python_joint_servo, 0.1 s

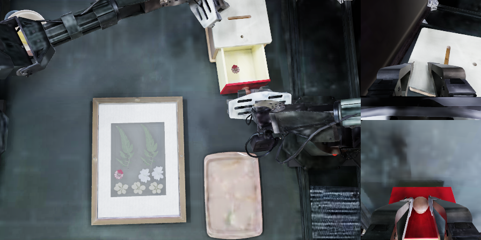R joints -1 -19 58 -33 50 -76, 98 -263 61, 43 6 -90, -12 99 1, 22. L joints 28 52 -47 -7 32 9, 330 -197 122, 30 -73 -62, -93 -38 -1, 24. Camera -79 -55 810, 14 -4 -99, -1 -100 4
right.servo_j([-0.025, -0.332, 1.020, -0.580, 0.875, -1.322])
right.gripper.move(0.022)
left.servo_j([0.493, 0.916, -0.815, -0.122, 0.562, 0.156])
left.gripper.move(0.024)

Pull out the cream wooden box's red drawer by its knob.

right.servo_j([-0.021, -0.338, 1.038, -0.569, 0.870, -1.328])
right.gripper.move(0.014)
left.servo_j([0.491, 0.926, -0.824, -0.113, 0.590, 0.142])
